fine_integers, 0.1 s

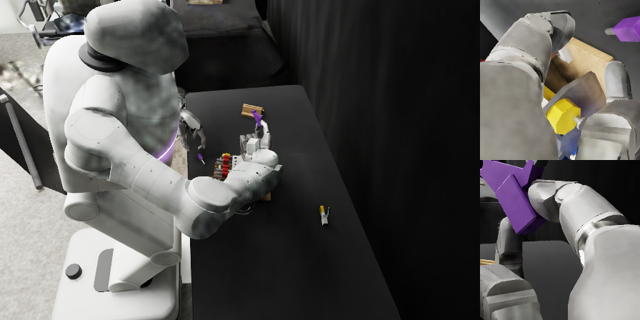R 437 82 258, 12 86 49, 45 -49 75, 15, tips -42 -83 194, -41 -106 195, -24 -78 97, -5 -82 91, 16 -87 80. L 192 200 51, -2 -65 -76, 95 21 -21, 34, tips -47 73 197, -45 115 197, -25 77 99, -5 79 94, 14 83 85. Camera 259 -829 1058, 8 68 -73, 99 -12 0
43696,8220,25765,-4777,-13512,-23989,1530,-4232,-8292,19442,-4133,-10567,19530,-2428,-7781,9657,-454,-8172,9143,1620,-8733,8046,19234,20047,5086,15686,21109,-7955,3420,-4696,7298,19743,-4511,11521,19710,-2534,7680,9935,-526,7921,9403,1366,8280,8456

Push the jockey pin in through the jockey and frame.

43537,8542,25769,-4358,-13655,-23970,0,-4233,-8288,19444,-4130,-10560,19527,-2429,-7781,9656,-454,-8172,9143,1616,-8739,8042,19341,19936,5190,15717,21058,-7948,3692,-4690,7314,19739,-4500,11488,19701,-2534,7680,9935,-526,7922,9403,1366,8280,8456
